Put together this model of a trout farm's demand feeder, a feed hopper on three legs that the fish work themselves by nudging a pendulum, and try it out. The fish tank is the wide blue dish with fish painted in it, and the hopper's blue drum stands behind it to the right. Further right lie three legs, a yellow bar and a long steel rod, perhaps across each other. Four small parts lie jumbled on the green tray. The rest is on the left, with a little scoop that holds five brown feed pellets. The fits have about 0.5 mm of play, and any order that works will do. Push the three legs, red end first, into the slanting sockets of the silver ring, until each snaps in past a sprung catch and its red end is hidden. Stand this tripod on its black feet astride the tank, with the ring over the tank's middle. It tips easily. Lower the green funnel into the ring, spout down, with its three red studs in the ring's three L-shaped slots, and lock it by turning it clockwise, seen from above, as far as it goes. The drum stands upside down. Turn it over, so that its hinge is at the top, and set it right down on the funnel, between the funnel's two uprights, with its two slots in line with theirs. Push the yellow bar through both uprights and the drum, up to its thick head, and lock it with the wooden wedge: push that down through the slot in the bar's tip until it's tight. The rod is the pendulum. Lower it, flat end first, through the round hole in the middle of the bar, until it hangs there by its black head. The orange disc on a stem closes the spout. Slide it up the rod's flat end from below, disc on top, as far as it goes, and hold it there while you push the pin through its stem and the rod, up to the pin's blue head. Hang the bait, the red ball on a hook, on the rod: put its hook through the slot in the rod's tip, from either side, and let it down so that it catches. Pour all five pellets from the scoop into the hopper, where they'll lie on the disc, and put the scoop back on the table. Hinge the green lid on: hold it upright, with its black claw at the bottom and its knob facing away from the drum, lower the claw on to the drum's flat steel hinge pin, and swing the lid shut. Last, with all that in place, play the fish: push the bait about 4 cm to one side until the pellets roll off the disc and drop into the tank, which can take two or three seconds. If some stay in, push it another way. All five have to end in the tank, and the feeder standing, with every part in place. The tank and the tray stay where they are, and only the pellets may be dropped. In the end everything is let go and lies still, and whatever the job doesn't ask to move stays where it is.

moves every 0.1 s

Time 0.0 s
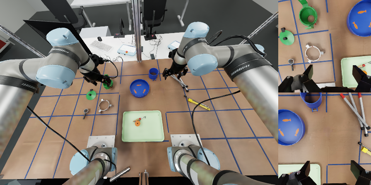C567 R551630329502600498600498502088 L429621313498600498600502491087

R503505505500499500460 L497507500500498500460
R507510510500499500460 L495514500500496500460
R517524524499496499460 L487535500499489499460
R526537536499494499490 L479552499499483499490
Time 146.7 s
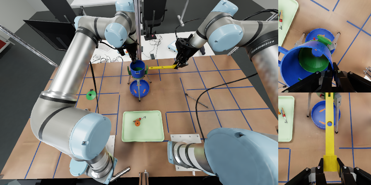C567 R558622351474596499497500600030 L481619362500600500448500585004

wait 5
R499500500
R499500501
R497500502
R495500503499499500490
R493500504
R492500504
R491500503
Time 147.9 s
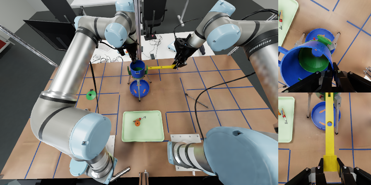C567 R556622352474596498496501600030 L481619362500600500448500585004

R491500502
R491500502
R492500501
R493500501
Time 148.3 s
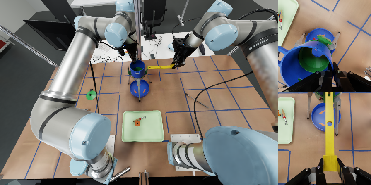C567 R554622352474596498496501600030 L481619362500600500448500585004

R495500501
R496500501
R498500501
hold
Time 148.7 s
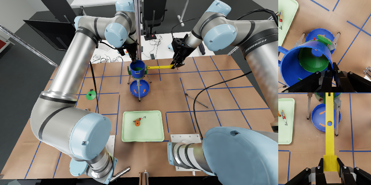C567 R553622352474596498496501600030 L481619362500600500448500585004

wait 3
R499500501
hold
R497500500
R495500499
R492500499
R489500499
R485501499
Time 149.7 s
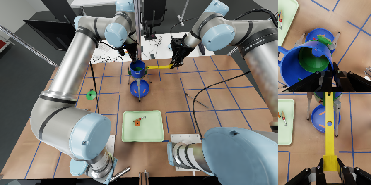C567 R551622352474596498496501600030 L481619362500600500448500585004

R482501499
R475501499
R469501499
R462500499
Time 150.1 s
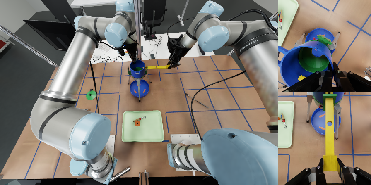C567 R545622352474596498496501600030 L481619362500600500448500585004

R457500499
R454500499
R453500499
R456500499
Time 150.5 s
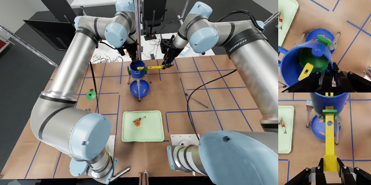C567 R535622352474596498496501600030 L481619362500600500448500585004

R460500499
R469500499
R477500499
R486500499
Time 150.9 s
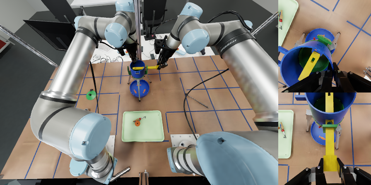C567 R527622351474596498496501600030 L481619362500600500448500585004

R492500499
R496500499
hold
hold
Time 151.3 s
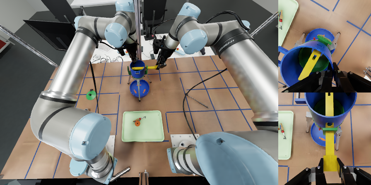C567 R525622351474596498496501600030 L481619362500600500448500585004

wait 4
R500500500
R498500500
R495500500
R492500500
R489500500
R487500500
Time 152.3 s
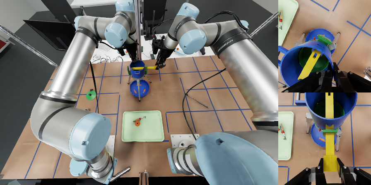C567 R524622351474596498496501600030 L481619362500600500448500585004

R486500501
R485500501
R485500501
R484500501
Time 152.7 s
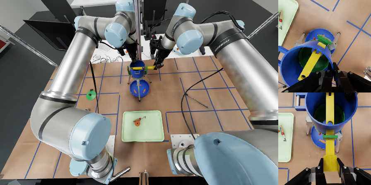C567 R520622351474596498496501600030 L481619362500600500448500585004

R484500501
R483500501
R482500501
R481500501
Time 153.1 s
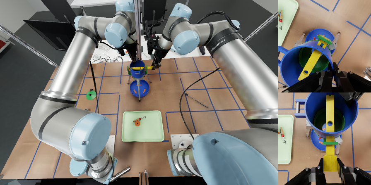C567 R517622351474596498496501600030 L481619362500600500448500585004

R481500501
R483500501
R486500501
R490500501
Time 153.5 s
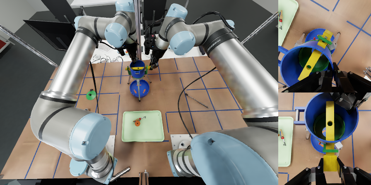C567 R512622351474596498496501600030 L481619362500600500448500585004

R493500501
R496500501
R498500501
hold
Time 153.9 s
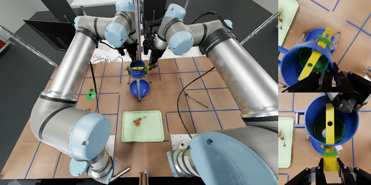C567 R511622351474596498496501600030 L481619362500600500448500585004

hold
hold
hold
R501500501500500499517 L500500499499500500519
R501500501500500499517 L500500499499500500519
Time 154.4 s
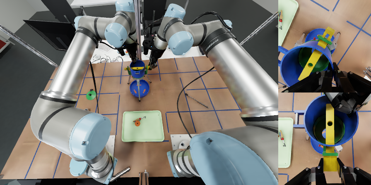C567 R511622351474596498496501600030 L481619362500600500448500585004

R501500500500500499517 L500500499499500500519
R501500500500500500517 L500500499499500500519
R500500499500500500510 L500500500500500500508
hold
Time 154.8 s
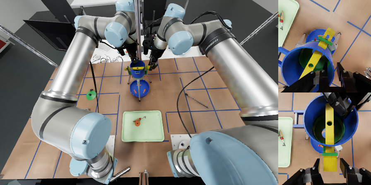C567 R511622351474597498496501600047 L481619362500600499448500585023

hold
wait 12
R502497500 L500496500
R504493500 L500492500
R511485500500499500500 L500480500
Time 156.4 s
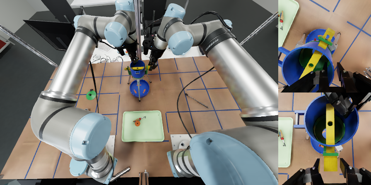C567 R511621351474597498496501600047 L481618362500600500448500585023

R518477500500498499500 L499471499500502500500
R535479500500490497491 L492463492501511501500
R550484499500483494491 L485459485501520501500
R570503496500469490491 L474464471502536501505
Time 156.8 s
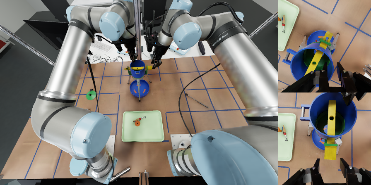C567 R518617351477597496489501599043 L479610360499600500454499589023

R586521494499458487490 L465468458503550501505
R595540490497448486500 L460484445503563502505
R600554487495441485500 L458499437502571502505
R599566482492436487500 L459516432502576503500
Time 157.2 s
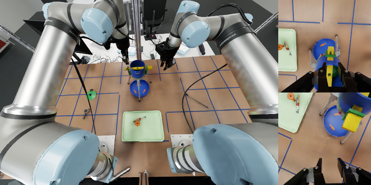C567 R540625349491599489452506587037 L471605348499600503500497600029

R597574479489433488500 L461529429501579503500
R593580477485432490500 L464542428501580503500
R589584474482431491500 L466550428500581503500
R586588473479431494500 L466557430499581503500
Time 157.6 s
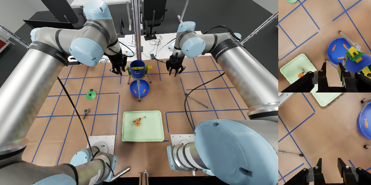C567 R562643345510597479414519547037 L462613331499600504562497578029

R584592472476432495500 L467562432498581503500
R583592471473433498500 L465564436498581502500
R583592471470434500500 L464565440497581502500
R585590471467436502500 L464561447497576501500
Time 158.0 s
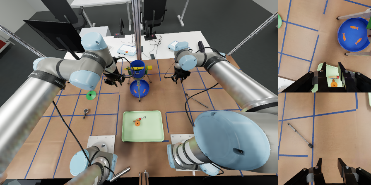C567 R582665338528591470404526488037 L454627316499600503597500523029

R587588472465437504500 L465556453497572501500
R584579474465443505500 L470545464497558500500
R581571477466448505500 L476534474497545500500
R565555482472460505500 L485522484498529500500
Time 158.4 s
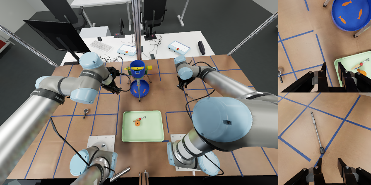C567 R602684333542583463422513439037 L446639306500600501596500472029

R551542486478470504500 L491514491499517500500
R534527491486481503500 L496508495499509500500
R520516494491489502500 L498504497500505500500
R511509496495494501500 L499502499
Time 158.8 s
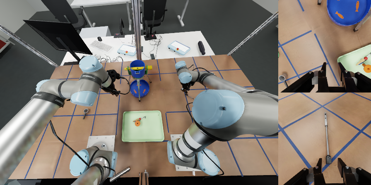C567 R612691331547579461435502424037 L445641304500600500592500462029

R506505497497497500500
R503504498
R502503498
R501502499
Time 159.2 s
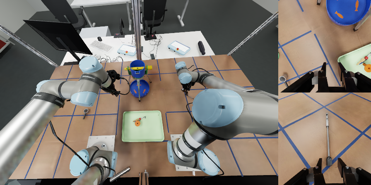C567 R613692330548578460437500423037 L444641304500600500592500460029

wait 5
R500503500
R501506499
R503515498
R504524496
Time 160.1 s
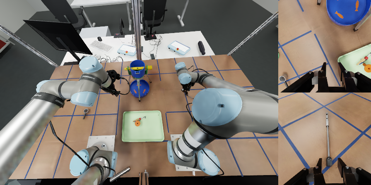C567 R613693330549578460437500423037 L444641304500600500592500461029

R505529495
R506532494
R505527495
R504522496
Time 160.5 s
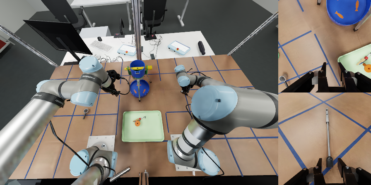C567 R615701329548578460437500423037 L444641304500600500592500461029

R503515498
R502510499
R501506499500499500463
R501504499500499500464
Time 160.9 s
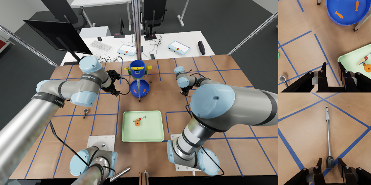C567 R615704328549578460437500423037 L444641304500600500592500461029

R500502499500499500464
hold
R500501500500500500479
R500500500500500500483
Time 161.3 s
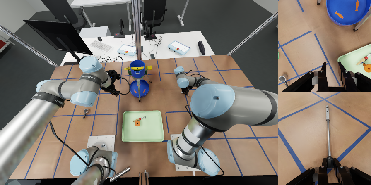C567 R615704328549578460437500422018 L444641304500600500592500461029

R499500500500500501483
R499500500500500501483
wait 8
R499496500
R499492500
R496480501501500501490
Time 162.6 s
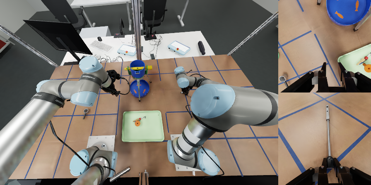C567 R615704328548578460437499422018 L444641304500600500592500461029

R493468502502500501490
R481451508507500504490
R468439513510499506490
R451428519516498510490
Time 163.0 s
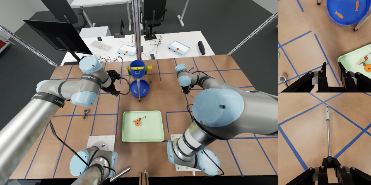C567 R613697329547580462437500422018 L444641304500600500592500461029

R436421524519498514490
R427414526522497516490
R422410526524497518490
R421405525524497518490
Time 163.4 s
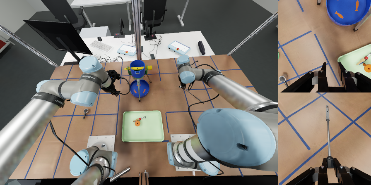C567 R595676335536591479439506421018 L444641304500600500592500461029

R421402524524497518490
R423399522523497518490
R424397520523497519490
R426395518522497519490
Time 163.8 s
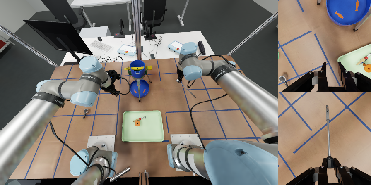C567 R577653340522598498439512421018 L444641304500600500592500461029

R428394516521497519490
R430392514520497519490
R431391513520497519490
R432389511519498519490
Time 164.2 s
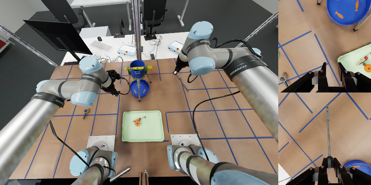C567 R560628344506599514439515422018 L444641304500600500592500461029

R433389510519498519490
R433388508518498519490
R433388507517497519490
R433388505516497520490
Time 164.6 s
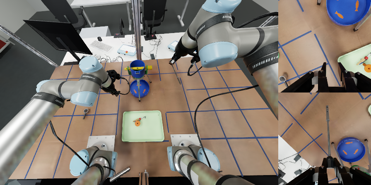C567 R546606347492596527438517423018 L444641304500600500592500461029

R432388504516497521490
R430389503515497522490
R428391502514496522490
R424395501513496524490
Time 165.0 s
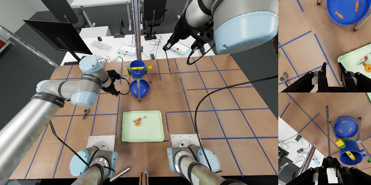C567 R529580348475589539437516424018 L444641304500600500592500461029

R419400502512495525490
R412414502510494526490
R406425503509494528490
R410448503506494526490
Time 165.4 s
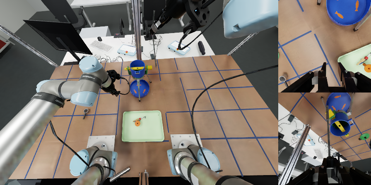C567 R507556349454576545438509422018 L444641304500600500592500461029

R416468503504494523490
R436490502502495517490
R455507501501496512490
R473517500501498508490
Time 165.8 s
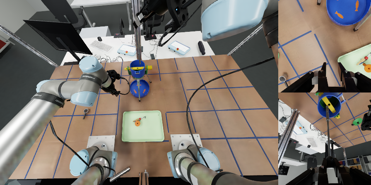C567 R491551350441567545440502420018 L444641304500600500592500461029

R485522500500499504490
R492518499
R496512498
R498506497
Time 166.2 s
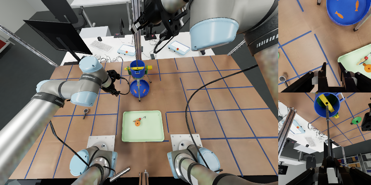C567 R488556350439565545441500419018 L444641304500600500592500461029

R499502497
R499500497
R499498497
R499497498
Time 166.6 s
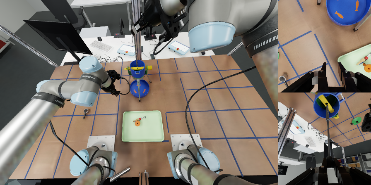C567 R487558350439565545441500419018 L444641304500600500592500461029

R500497498
R500497499
R500498499
hold
